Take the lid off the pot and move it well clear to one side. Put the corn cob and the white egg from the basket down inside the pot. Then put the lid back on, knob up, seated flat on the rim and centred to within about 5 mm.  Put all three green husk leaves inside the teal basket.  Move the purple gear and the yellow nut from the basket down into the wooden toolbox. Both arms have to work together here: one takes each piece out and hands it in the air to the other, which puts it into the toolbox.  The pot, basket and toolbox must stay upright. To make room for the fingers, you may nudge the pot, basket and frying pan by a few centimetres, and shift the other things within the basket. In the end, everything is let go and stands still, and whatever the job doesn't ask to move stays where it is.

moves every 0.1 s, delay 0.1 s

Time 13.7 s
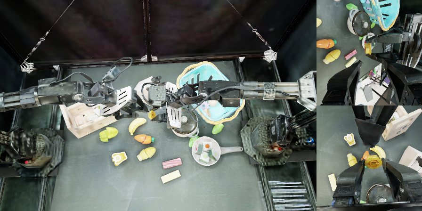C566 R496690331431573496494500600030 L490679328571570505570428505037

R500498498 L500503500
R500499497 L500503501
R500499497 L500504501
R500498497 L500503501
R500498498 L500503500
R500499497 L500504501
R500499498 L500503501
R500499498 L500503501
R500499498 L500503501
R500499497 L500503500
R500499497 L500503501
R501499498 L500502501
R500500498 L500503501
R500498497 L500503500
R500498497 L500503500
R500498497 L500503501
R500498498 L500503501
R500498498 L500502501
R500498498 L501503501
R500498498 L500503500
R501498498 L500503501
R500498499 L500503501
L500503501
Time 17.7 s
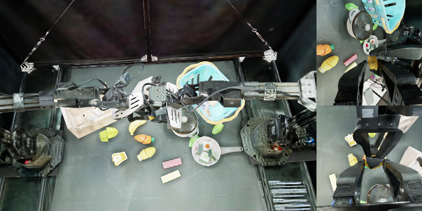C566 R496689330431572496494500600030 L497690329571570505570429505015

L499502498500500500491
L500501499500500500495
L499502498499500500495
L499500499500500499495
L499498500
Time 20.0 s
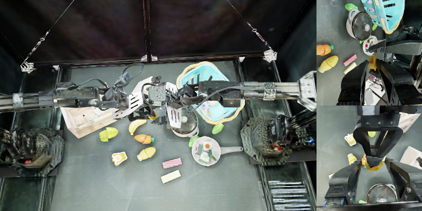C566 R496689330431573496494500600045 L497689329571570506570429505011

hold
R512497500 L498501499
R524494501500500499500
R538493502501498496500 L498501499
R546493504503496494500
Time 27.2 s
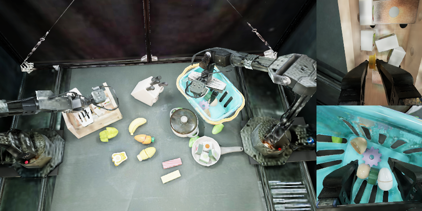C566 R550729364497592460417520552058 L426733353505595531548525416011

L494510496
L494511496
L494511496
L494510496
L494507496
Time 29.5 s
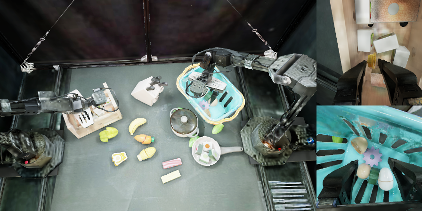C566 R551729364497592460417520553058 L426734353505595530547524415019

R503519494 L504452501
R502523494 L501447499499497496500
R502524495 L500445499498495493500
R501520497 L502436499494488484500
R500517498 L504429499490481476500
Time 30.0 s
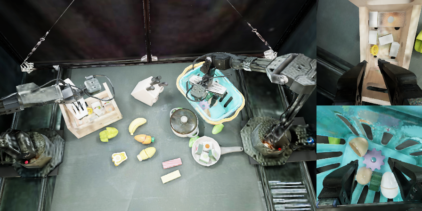C566 R552735363496592460418520553058 L426713353510595529553520417018

R501514497 L521433491486477471500
R503512496 L538440482484476469500
R504507495500499500500 L557454474482478470506
R505504496501500501500 L568464471481480471506
R504504497503501503500 L573468467480483472508
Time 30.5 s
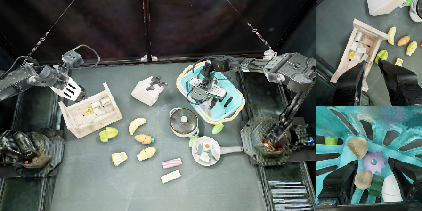C566 R552739362496592461418519553058 L439687348542589519579475444022

R502504497504502505500 L573468467479483473505
R501506498505503506500 L572468467478483474510
R501507499506504507500 L572467468477484474508
R501507499506504507500 L565470470479487476505
R500507499505504507500 L558473473481489479500
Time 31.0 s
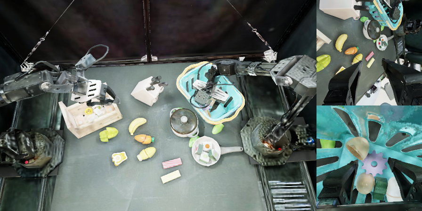C566 R553740361487594468418508557058 L470675335571570509570431484035

R500505501503503504500 L544480479486492485500
R499503502 L532485484490495489500
R499502502 L519491491495498493500
R499502502 L510495495498500496500
R499502502 L504498497
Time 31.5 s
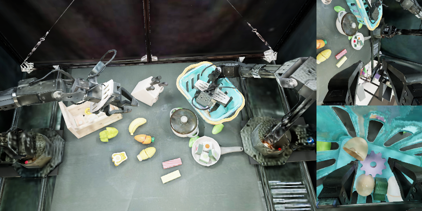C566 R552741361481594472420501559058 L484668329582557507556418505036

R498502501 L500501497500501500500
R499502501 L500502498
R498502502 L500502498
R498502502 L500502497
R499502502 L500502497
R498502502 L500501498
R499502501 L501502497
R498502502 L501502497
R498502502 L500501498
R499502501 L500502498
R498502502 L500502498
R499502501 L500502497
R499502501 L501502497
R498502502 L501502497
R499502502 L501502498
R499502501 L500502498
R498502502 L501502498
R499502502 L500502497
R499502501 L500501497
R499502501 L500502498
R499502502 L501502497
R499502501 L501502497
R499502501 L500502497
R499502501 L500501498
R499502502 L500501497
R498502502 L501502497
R499504500 L500501497
R500507499 L501502498
R500506499 L500502498
R501506499 L500501497
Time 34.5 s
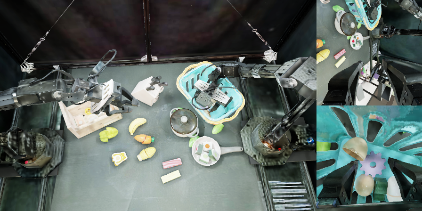C566 R552741361480594472420501560058 L484668328583556506556417506036

R502506499499499499493 L501501497
R502506498499499499493 L500501497
R502506498499500498486 L501502498
R502506498498500498486 L501501498
R502506498499500498486 L500501497
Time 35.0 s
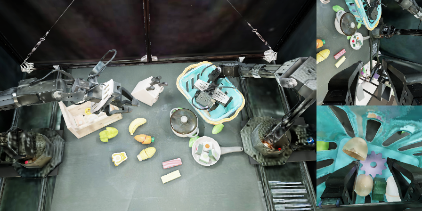C566 R552741362480594472420500559052 L484668328583556506556417505036

R503506498499500498493 L500501497
R502506498499500498493 L501502497
R500494501500500499493 L500501497
R497481504 L501502498
R497468505501500500490 L500502497
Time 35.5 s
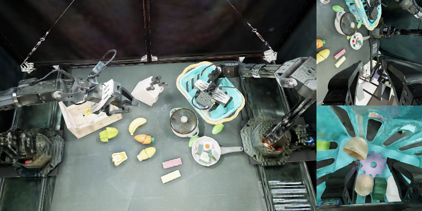C566 R552740362481594472419501559052 L484668328583556506556417505036

R496458506 L501502498
R497455505 L500501498
R498456503 L500502497
R499464502 L501502497
R499472502 L500501497
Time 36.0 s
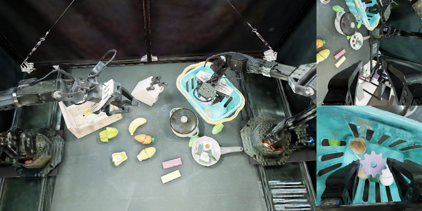C566 R552723362481594472419501559052 L484668328583556506556417505036

R499484502 L500501497
R499493503 L500502498
R499499501500501500490 L501502498
R499502500499501499490 L500501497
R499502500 L500501497
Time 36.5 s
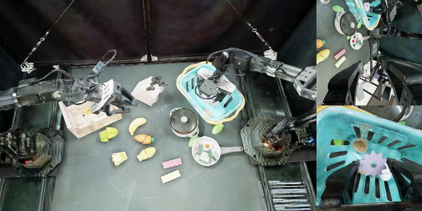C566 R552719362481594472419501558052 L484668328583556506556417505036

L501502497
R499502500 L501501498
L500501498
L501502498
L500501497
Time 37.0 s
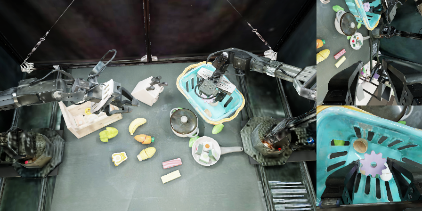C566 R552719362481594472419502559052 L484668328583556506556417505036

L501502497
L501502498
L500501498
L501502497
L501502497
L501502497
L500501498
L500502498
L501502498
L501502497
L501502497
L501502497
L500502498
L501502498
L501502497
L500501497
L501501498
L501502498
L500501498
R499487501501503502490 L501502497
R497475502502507504490 L500501497
R496454503503513508490 L501502498
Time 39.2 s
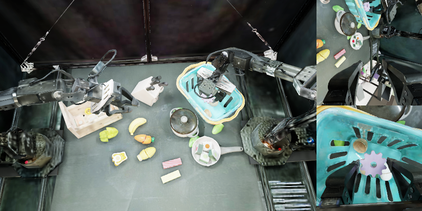C566 R552717362480594472421501561052 L484668328583556506556417505036

R496440503504517511490 L500501498
R483435493502522514490 L501502497
R468435483500525517490 L500501497
R451454469497524517490 L501502497
R442472459496521517490 L501502498
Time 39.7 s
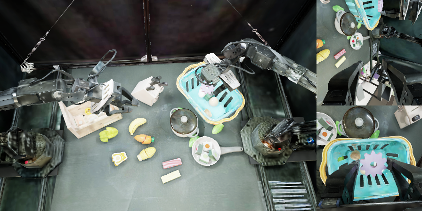C566 R545694359458590485447489584052 L484668328583556506556417505036

R433478458495518517490 L500502497
R430480460493517518490 L500501498
R430479462492516519490 L501502498
R429477463491516520490 L501501497
R436477464490513519490 L501502497
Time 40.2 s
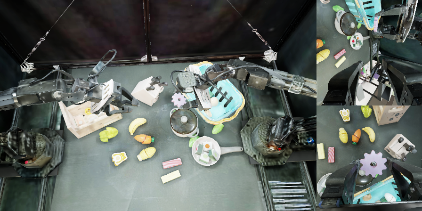C566 R516685342434575493478490597052 L484668328583556506556417505036

R442479467491510517490 L500501497
R457484477493507513490 L508505497
R470488484495505510490 L516507497
R483491493498503506490 L514507497
R492494497500501503490 L509500496
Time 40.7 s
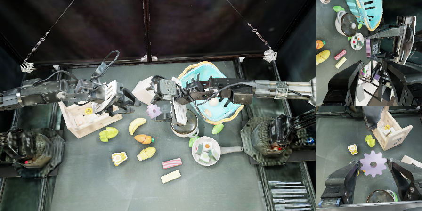C566 R496680331421561495494500600052 L487670329582557507557418506036

R498496499 L503498497
R500497500 L501499497
R500497499 L502499498
R500497499 L501500497
R500496499 L501500497
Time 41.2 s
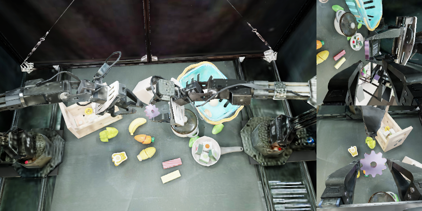C566 R496680330420560496494500600052 L487671329582556506556417506036

R501496499 L501500498
R500497499 L501501497
R500497499 L501501497
R500497499 L501501497
R500497499 L501501497
R500497499 L500501498
R501498499 L501500498
R501498499 L500501498
R501498499 L500501498
L500501498
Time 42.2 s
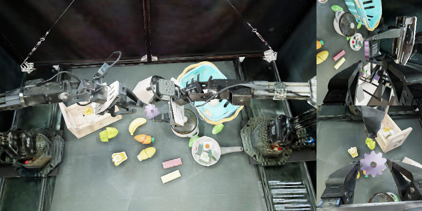C566 R495679330419559496495500600052 L488670329583556506556417505036

R502499500 L500500498
L500501498
L500501498
R502500499 L500501498
L500501498
L500501498
L500501498
L500501498
L500501498
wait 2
L506508498
L512514497500501501500
L517518497
L518516499
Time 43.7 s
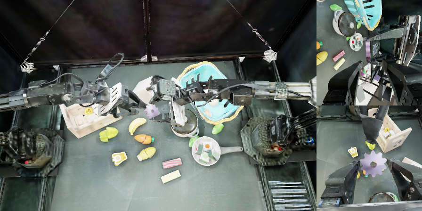C566 R496679330419559496494500600052 L490673328583556506556417505036

L518512500500500499500
L518508501
L513503500
L508498500
L504495500501501499493
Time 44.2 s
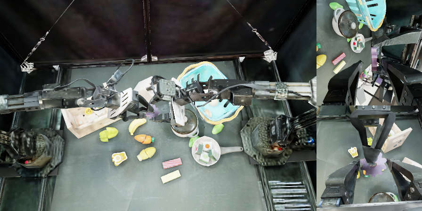C566 R496679330419559496494499600052 L496679328582557506557418505036

L504494500501501499493
L503495501501500499486
L503494501500500499486
L503495501500500499486
L503493501500500498489
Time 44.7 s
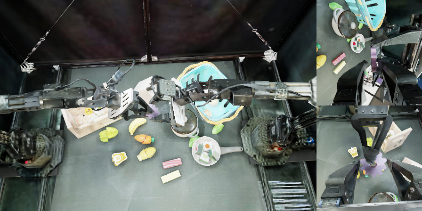C566 R496679330419559496494499600052 L496679328582557505557418504016

L503495500500500499491
L502496501500500499493
L502495501500500499495
L502495500500500499495
L501497502
L499497502500499500492
L499498502
L499498502
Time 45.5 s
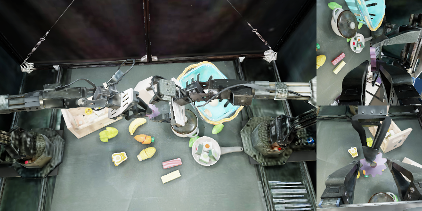C566 R496679330419559496494499600052 L496679328582557505557418504009

L499498502
L499498502
L499498502
L499498501
hold
L499498501
L499498502
L499498502
hold
L499498501
L499498501
L499498502
hold
L500498501
L500497501
L499498501
L500497501
L499498501
L499498501
L500498501
hold
R500501500500500499514
R500501500499500499507 L499497502
R500500500500500500505 L500497501
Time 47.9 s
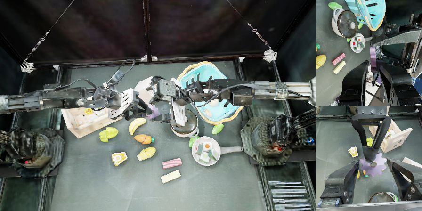C566 R496679330420559496494499600055 L496679327582557505557418504009

L500497501
L500497502
L500496502
L500496502
L500497502
L501497501
L500496501
R509496501500500499500 L500498502
R519492502 L501497501
R526483502497502497500 L501497501
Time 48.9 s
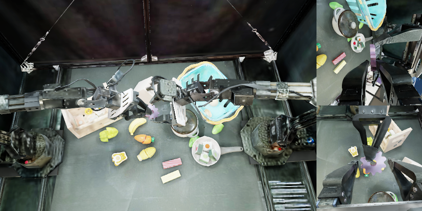C566 R497678330420559495493499600057 L496679327582557505557418504009

R527476504495504496500 L501497501
R532485507489510487500 L490494502
R534490509485516480500 L478492502500499500492
R535506519483521474495 L463493508508503507492
R534519528484523471495 L454498515515506515492
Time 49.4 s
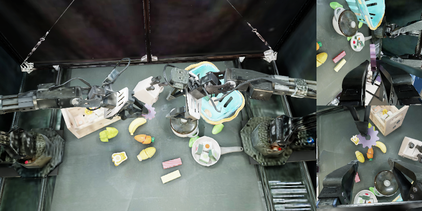C566 R511674332432573496510515598057 L491677327582557506557418503009

R532526534485525470491 L445506521522511523492
R530528536486527469494 L440510525525514527492
R529527535489528470486 L437513527525516529492
R529527535492529470488 L435516527524517531492
R527527532495528472494 L433522526520519534492
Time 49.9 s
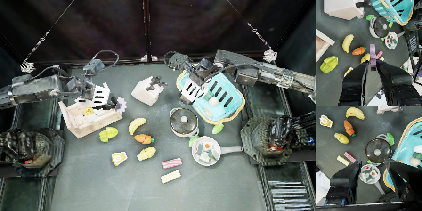C566 R526685345470595498557519580040 L466681335557581514579450465009

R524526529497527473500 L430527524518520536492
R521533520498518480500 L430527524515520537492
R519540513499511485500 L430527523514520537492
R514538507499505492500 L443529519510518534492
R509533505499502495500 L455531515508517532492
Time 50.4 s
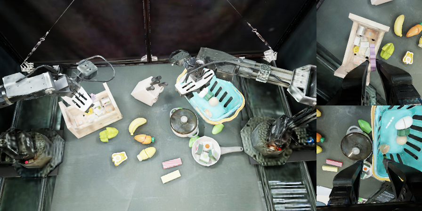C566 R535698354500600498581501558037 L436691345516595526573506432009

R504519504500501498500 L469535512504509520492
R501509502 L478536509502503509492
R500501501500500499500 L486541505501500503492
R500498500500500500500 L491545503500499502492
L494546501
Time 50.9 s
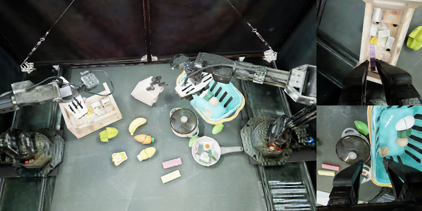C566 R536704355501600498582500557037 L425705349500595531561524425009

L496546500499498503492
L496540501
L495535500
L497521501500499501492
L497511501
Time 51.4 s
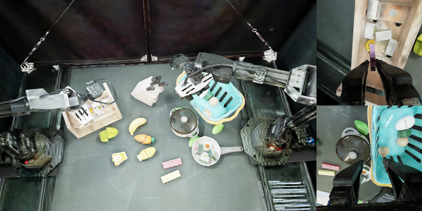C566 R536704355502600498582500557037 L425721349499595530561525425009

L499503501500499500492
L500501501
hold
hold
hold
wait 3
